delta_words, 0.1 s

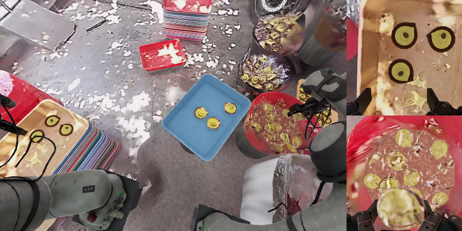R 632 770 327, -4 100 -2, 100 4 -3, 73. L -684 686 222, 0 100 0, 92 0 -40, 88. Camera 1309, 0 92 39, 100 0 0

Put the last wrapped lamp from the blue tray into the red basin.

R right 20 down 61 away 4 ccw 2 close 39 L right 0 close 1
